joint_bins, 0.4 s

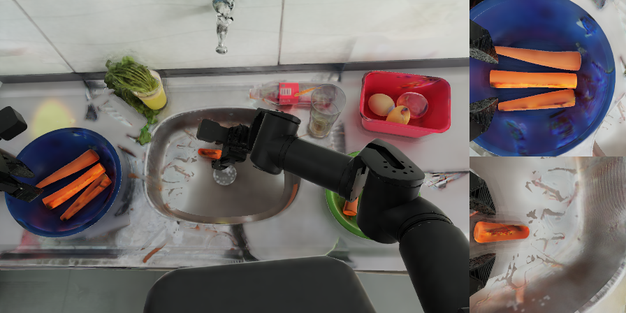R joints -53 -7 83 -57 -29 33 21, 493 85 23, 21 47 -86, 96 -26 10, 52. L joints -104 87 -115 -106 23 51 -63, 360 496 236, 0 -10 -100, -81 -58 6, 46. Camera 134 -6 958, 34 3 -94, -5 -100 -5

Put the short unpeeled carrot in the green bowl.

128 131 129 136 130 123 131 0 128 128 128 128 128 128 128 124
